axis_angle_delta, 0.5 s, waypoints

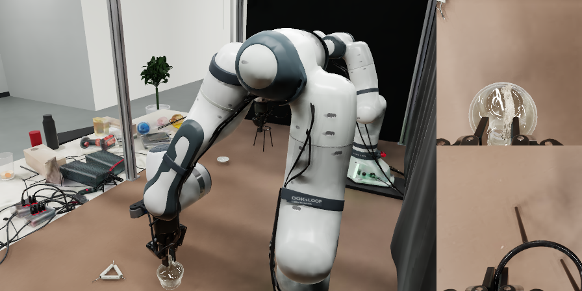R 583 -659 127, 0 0 -100, -28 -96 0, 8. L 395 483 91, 0 0 -100, -19 -98 0, 24. Camera -123 1115 757, 45 -82 -36, -87 -49 0

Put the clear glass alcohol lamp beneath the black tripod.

right position: 0.0 0.0 0.0; gripper: 0.0
left position: 0.1 -0.8 1.6; rotation: -0.16 0.23 -0.96 0.9; gripper: 0.0
